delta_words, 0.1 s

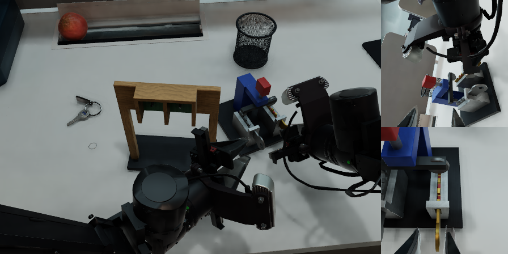R 186 546 400, -30 65 70, 91 -1 40, 26. L 77 460 300, 67 15 73, 16 92 -34, 31. Camera 611, 0 80 60, 100 0 0

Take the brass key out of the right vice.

R left 2 down 6 away 7 tipaway 3 ccw 1 tipleft 1 close 1 L right 0 open 1
